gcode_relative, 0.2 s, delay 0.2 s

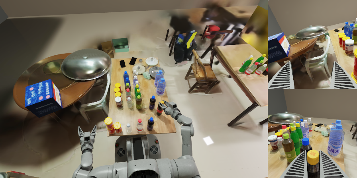R 583 -257 245, 85 34 -40, 37 -93 0, 36. L 382 405 270, 90 23 -36, 13 -95 -27, 118. Camera -74 28 1301, 62 -3 -78, -7 -100 -3

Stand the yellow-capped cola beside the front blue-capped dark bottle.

T1 G91 G1 X0.3 Y0.2 Z0.0 A0.0 B0.0 C0.0 S29.3
